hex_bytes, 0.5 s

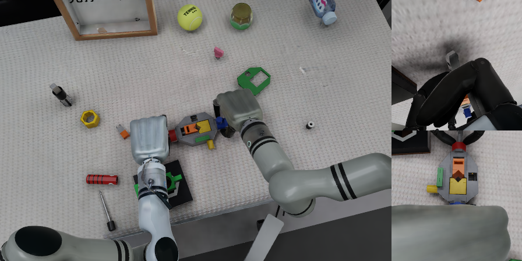R 65 756 276, -47 87 -14, -29 0 96, 28, tips -16 97 110, -32 121 134, -29 87 77, -41 86 60, -60 81 54. L -68 757 241, 44 85 27, -11 -25 96, 14, tips 15 96 107, 40 110 135, 36 84 80, 49 85 63, 64 81 53. Camera 770, 0 95 32, 100 0 0

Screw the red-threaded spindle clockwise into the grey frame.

8037FE803800800800FFF80080080080080080080080080080080080080080080080A7F77CF8A07FA772ADE8137E983380C84981E800800800800800800800800800
